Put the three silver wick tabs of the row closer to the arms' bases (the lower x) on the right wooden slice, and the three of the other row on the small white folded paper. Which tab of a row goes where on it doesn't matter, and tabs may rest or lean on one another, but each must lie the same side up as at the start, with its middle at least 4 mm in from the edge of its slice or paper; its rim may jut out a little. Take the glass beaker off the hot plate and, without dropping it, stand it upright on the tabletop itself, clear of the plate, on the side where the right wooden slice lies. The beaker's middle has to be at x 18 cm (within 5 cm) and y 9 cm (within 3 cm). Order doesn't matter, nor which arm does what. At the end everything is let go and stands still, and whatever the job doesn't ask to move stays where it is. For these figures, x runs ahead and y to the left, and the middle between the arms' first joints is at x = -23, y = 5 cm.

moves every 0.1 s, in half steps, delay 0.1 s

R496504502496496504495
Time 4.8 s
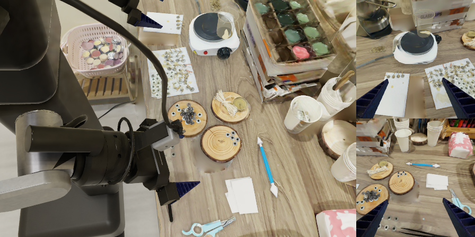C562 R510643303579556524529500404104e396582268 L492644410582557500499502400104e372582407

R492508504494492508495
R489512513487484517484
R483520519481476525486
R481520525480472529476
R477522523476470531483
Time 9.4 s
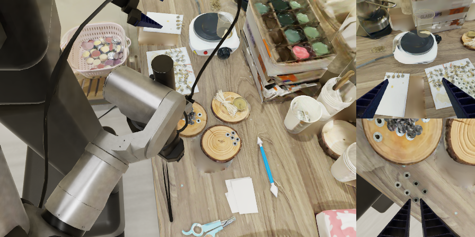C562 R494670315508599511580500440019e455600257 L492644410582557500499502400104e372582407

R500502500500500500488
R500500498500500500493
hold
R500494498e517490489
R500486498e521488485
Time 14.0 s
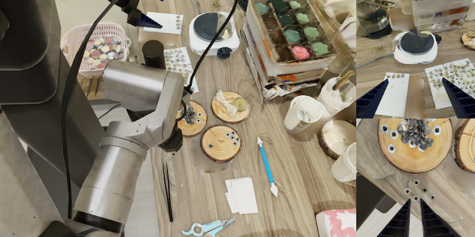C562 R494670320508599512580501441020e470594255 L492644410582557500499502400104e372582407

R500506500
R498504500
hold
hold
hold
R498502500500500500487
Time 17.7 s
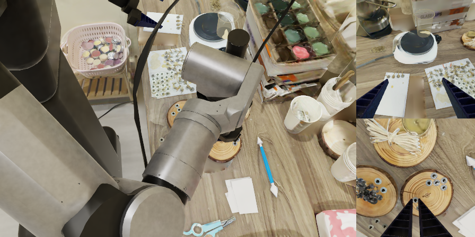C562 R525667325508599512580500441018e488589265 L492644410582557500499502400104e372582407

R492476498
R460478502
R428486502
R398496502
R388498502
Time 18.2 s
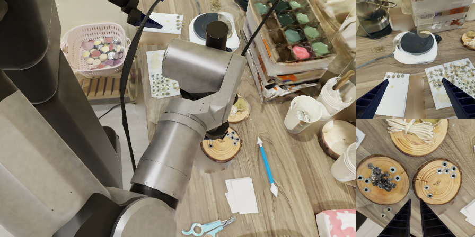C562 R513663325509599511580500440019e484590262 L492644410582557500499502400104e372582407

R394500504
R408502503
R440516501
R460530500e490502495
R482530501e502498498
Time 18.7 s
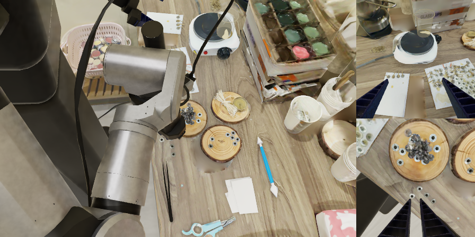C562 R493666326508599512580501440019e476593258 L492644410582557500499502400104e372582407

R496524496
R504514498
R500510498
R498508500
R498508500
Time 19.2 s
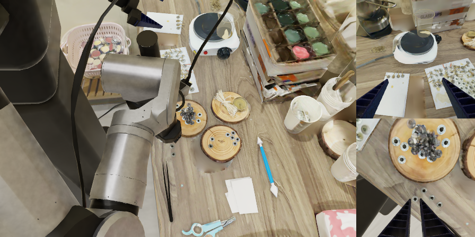C562 R493670325508599512580500441019e476593258 L492644410582557500499502400104e372582407

R500506500
hold
hold
hold
R500500500500500500489
R500500500500500500489
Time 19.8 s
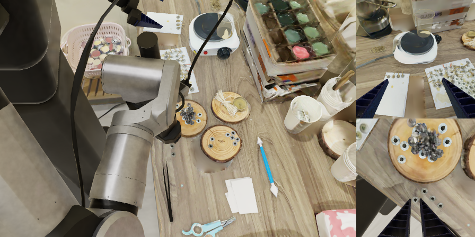C562 R493670325508599512580500441014e476593258 L492644410582557500499502400104e372582407

R500500500500500500494
hold
R500492500
R500484500
R502476502
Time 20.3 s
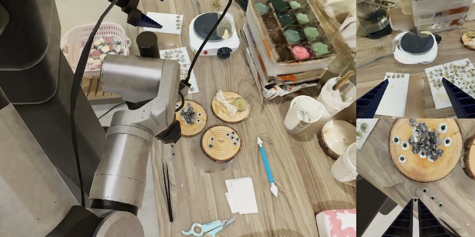C562 R492669325508599511581500441011e476593258 L492644410582557500499502400104e372582407

R504472502
R504482502
R504492502e514492499
Re512492499
hold
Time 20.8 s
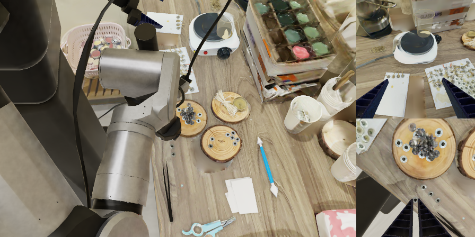C562 R493666325508599512580500441011e478592258 L492644410582557500499502400104e372582407

hold
hold
R512496499
R524492497
R558488491
R581486487
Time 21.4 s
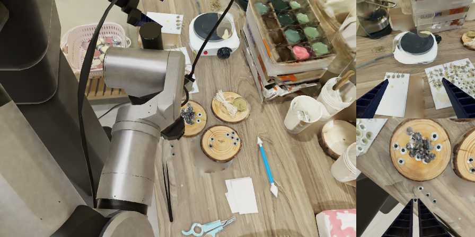C562 R497665325507599512581501441011e481590258 L492644410582557500499502400104e372582407

R609488486
R619496483
R613500483
R601504482
R574510490
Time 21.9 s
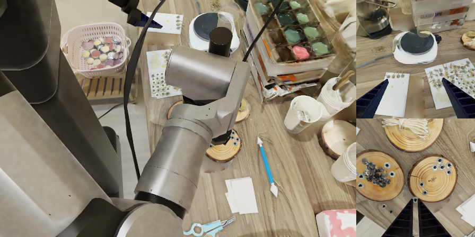C562 R523664321508599512581501441011e489585260 L492644410582557500499502400104e372582407

R556514491
R530518496
R518516497
R506510500
R502504500
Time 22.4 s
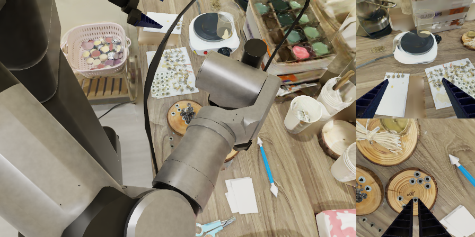C562 R531667320508599512580500440011e491584263 L492644410582557500499502400104e372582407

hold
hold
R502500500498500500509 L502502492502506502500
R502498500498500500509 L501504484504512502500
R500486498500500500506 L506504462508524506491
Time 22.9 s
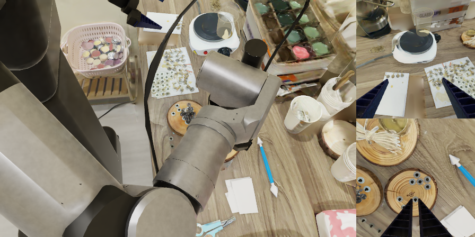C562 R531667320508599511580500441018e491583261 L492645409582558498495504400104e374583410

R500474496 L507508444510536507491
R490458471504510496500 L510506431512544507487
R483450447508518492500 L508510427515546509492
R467458416509526489500 L510508425515548509488
R460464402511530485500 L510508425515548511491
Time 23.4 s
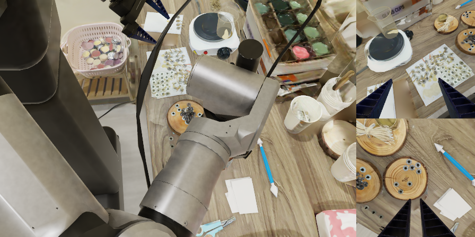C562 R528658310515598515572499431019e484577249 L493648393571567476458513410085e383588424

R456468390511532485500 L510508427515548509487
R456466394513532485500 L512508425515548509491
R460468398511530487500 L510512427517548509487
R460472404509528489500e407402443 L510510427515548509491
R467478420507524490500e426414464 L508512429515548509487
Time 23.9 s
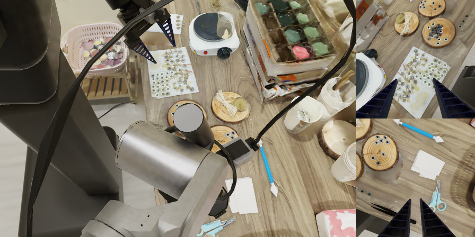C562 R519650283533593518550499413019e462558228 L495651374549577460423517438065e406598434

R472482434506520492500 L510510431517548509491
R479488457504514496500 L510510427515548509487
R486494473502508498500 L510510427515548509491
R495496488 L508512429517546511488
R498498494 L510512429517546511492
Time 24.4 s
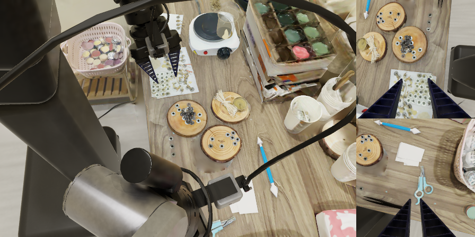C562 R515647273539590517540500408019e452544223 L496654356523587456403514478046e436604430

L510512429515548509487
L510512433517548509491
L508514433517546511487
L508514433517546511491
L508516437515540509490e594456434
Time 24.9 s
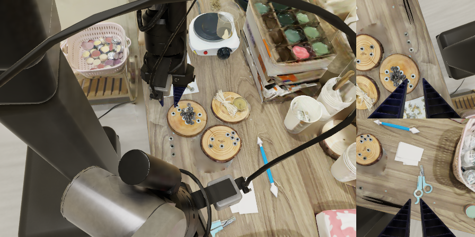C562 R515647273539590517540500408019e452544223 L497658338496593464403504522026e461602414

L509518441512532507494e585450439
L511532453508518502500
L507540455
L503538478
L502528492e520482499
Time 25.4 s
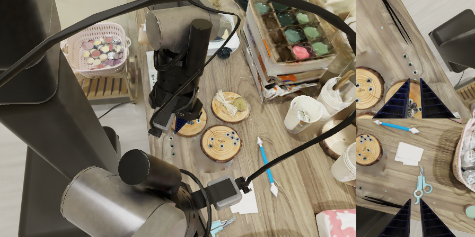C562 R515647273539590517540500408019e452544223 L498665325488595470407500536021e474595402

L502516502e521482509
L506506508
hold
hold
L500506502
L498510502
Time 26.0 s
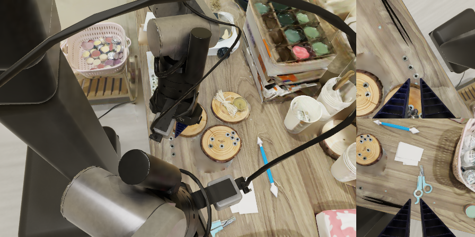C562 R515647273539590517540500408019e452544223 L499667325488595470407500536021e476593402

L498508502
L496510502e514486507
L498512502e519482509
L502508506
L500506502
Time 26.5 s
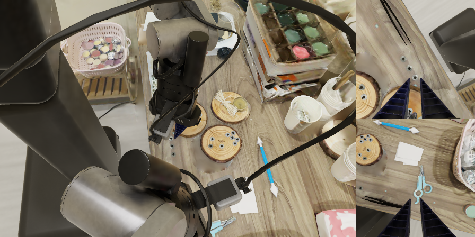C562 R515647273539590517540500408019e452544223 L498669326488595470407500537021e478592403

L500506500
L500508500
L498508498e512486501
L498508498e514484501
L504506506
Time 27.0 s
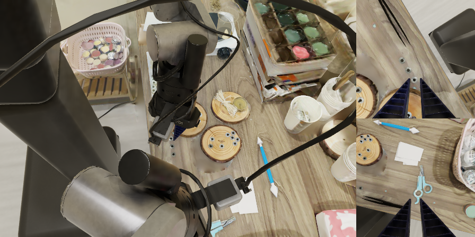C562 R515647273539590517540500408019e452544223 L498671325488595469407500537021e479591403

L500500500
hold
hold
hold
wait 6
L500502500500500500488
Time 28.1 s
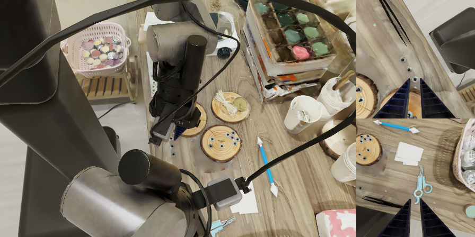C562 R515647273539590517540500408019e452544223 L498671325488595470407500536020e480590403

L500502500500500500488
L502502500500500500493
hold
L502494500e512486505
L502488502e514482507
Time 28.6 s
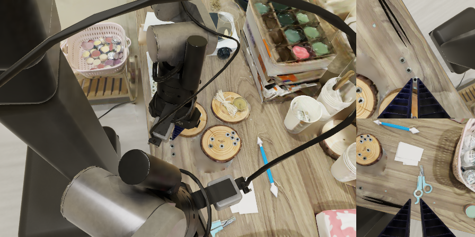C562 R515647273539590517540500408019e452544223 L498671325488595470407500536011e480589403

L504478502500500500505
L500472498
L502480498
L502490498
hold
